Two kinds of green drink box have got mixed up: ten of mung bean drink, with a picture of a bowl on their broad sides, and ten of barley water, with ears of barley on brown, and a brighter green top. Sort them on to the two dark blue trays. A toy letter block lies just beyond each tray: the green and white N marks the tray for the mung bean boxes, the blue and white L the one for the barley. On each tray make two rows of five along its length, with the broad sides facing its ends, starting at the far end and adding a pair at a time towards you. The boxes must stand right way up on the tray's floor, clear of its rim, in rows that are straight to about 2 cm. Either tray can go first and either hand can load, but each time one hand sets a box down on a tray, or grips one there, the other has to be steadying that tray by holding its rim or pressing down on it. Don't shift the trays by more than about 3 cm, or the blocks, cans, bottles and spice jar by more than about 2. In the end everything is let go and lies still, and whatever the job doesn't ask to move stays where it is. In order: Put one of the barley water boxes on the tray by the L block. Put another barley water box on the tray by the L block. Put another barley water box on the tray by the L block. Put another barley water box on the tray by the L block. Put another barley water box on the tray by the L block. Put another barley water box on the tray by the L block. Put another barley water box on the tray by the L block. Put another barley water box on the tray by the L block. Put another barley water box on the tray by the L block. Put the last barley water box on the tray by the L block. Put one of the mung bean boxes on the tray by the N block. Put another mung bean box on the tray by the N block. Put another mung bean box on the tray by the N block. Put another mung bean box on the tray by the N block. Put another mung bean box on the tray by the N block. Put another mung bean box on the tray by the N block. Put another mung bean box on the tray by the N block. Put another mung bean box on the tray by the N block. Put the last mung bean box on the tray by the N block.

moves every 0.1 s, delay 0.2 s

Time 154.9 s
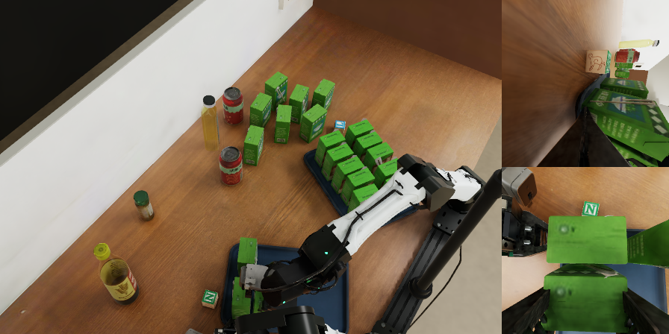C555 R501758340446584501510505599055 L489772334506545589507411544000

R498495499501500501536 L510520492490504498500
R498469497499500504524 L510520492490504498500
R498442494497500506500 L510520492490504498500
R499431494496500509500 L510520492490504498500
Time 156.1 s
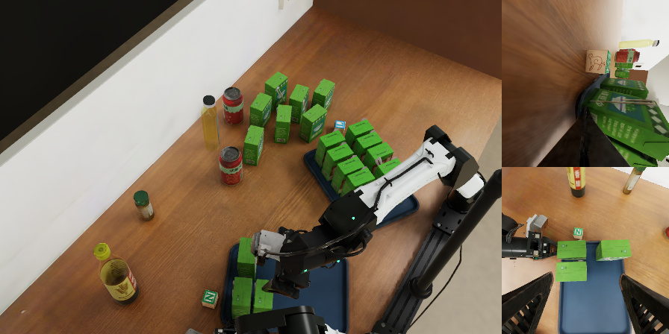C555 R506732353438578507517505598089 L489772334506545589507411544000

R524479571497507500500 L510520492490504498500
R524480568497507500500 L510520492490504498500
R524481567496508500500 L510520492490504498500
R523483567496509500500 L510520492490504498500
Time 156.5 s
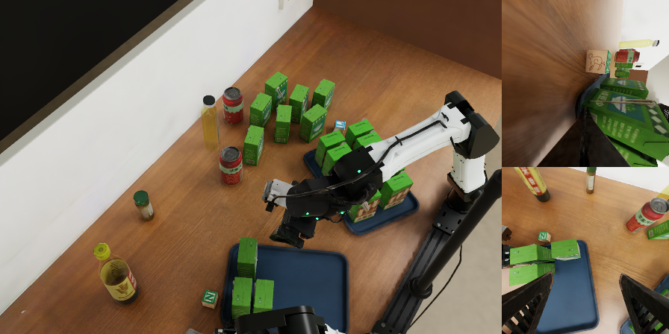C555 R512730382441579517532504595089 L489772334506545589507411544000

R523485567496509500500 L510520492490504498500
R523489566496509500500 L510520492490504498500
R523493565497509501500 L510520492490504498500
R523496564497508501500 L510520492490504498500
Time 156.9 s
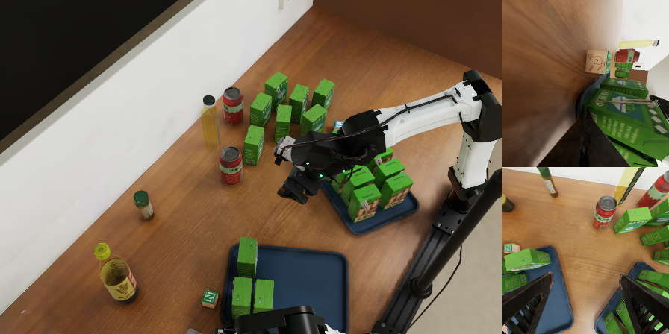C555 R518728409446580526548504588089 L489772334506545589507411544000

R524498563497508500500 L510520492490504498500
R525498564497507500500 L510520492490504498500
R524498563497507501500 L510520492490504498500
R523503563497505500500 L510520492490504498500
